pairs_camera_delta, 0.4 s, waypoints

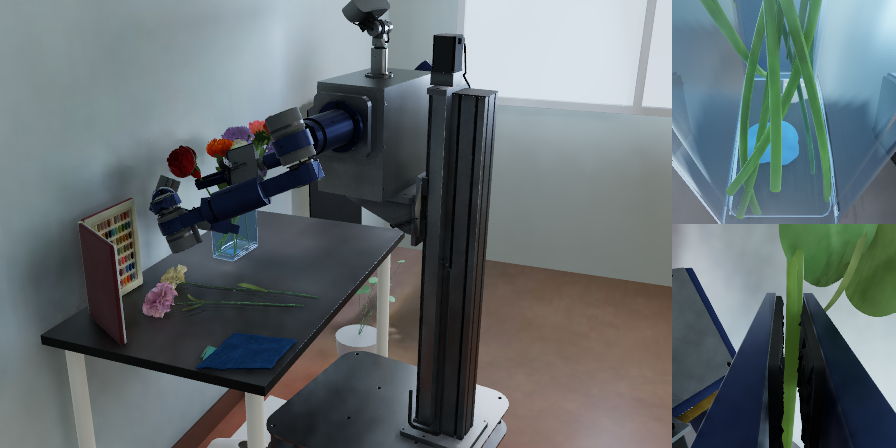R -380 -113 2081, -95 30 5, -19 -69 70, 4. L -325 10 2151, 40 15 90, 89 14 -42, 74. Base. Camera 844, 0 -94 -34

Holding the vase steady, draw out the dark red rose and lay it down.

R: position x=-44 y=-99 z=-108 rotation rx=+0.1 ry=+0.0 rz=+0.2 grip=-3 | L: position x=+0 y=+0 z=+0 grip=-6 | base forward=+0 left=+0 turn_left=+0.0
